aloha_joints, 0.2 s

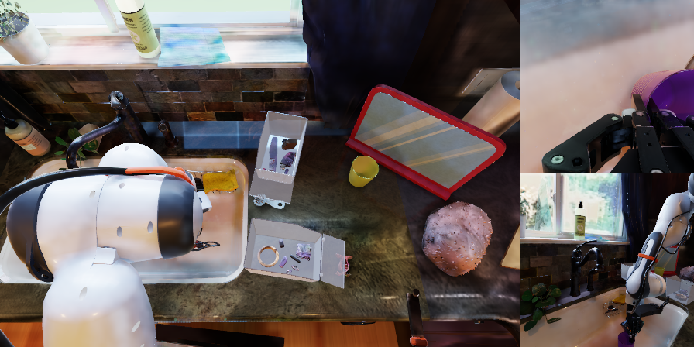R joints 4 40 10 -133 15 164 6, 418 139 -157, -18 15 -97, 16 98 12, 5. Camera 165 -171 850, 47 7 -88, 13 -99 -1
[0.075, 0.702, 0.169, -2.325, 0.263, 2.867, 0.101, 0.06]

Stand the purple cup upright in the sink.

[0.068, 0.702, 0.172, -2.325, 0.268, 2.860, 0.101, 0.51]
